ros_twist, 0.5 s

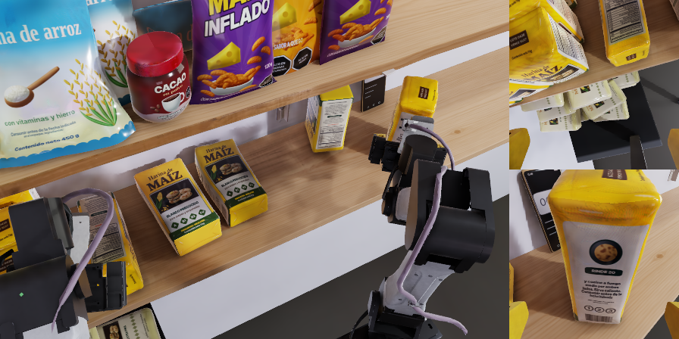R 312 -479 134, 73 -62 -29, -64 -77 2, 94. L 207 229 271, 50 6 -87, -24 -95 -20, 94. Camera -175 119 915, 56 -27 -78, -43 -90 0

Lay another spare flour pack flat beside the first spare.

right_twist: {linear: {x: 0.001, y: -0.004, z: -0.007}, angular: {x: -0.01, y: -0.01, z: -0.02}}
right_gripper: {position: 0.094}
left_twist: {linear: {x: -0.019, y: 0.046, z: 0.048}, angular: {x: -0.19, y: 0.04, z: 0.26}}
left_gripper: {position: 0.094}
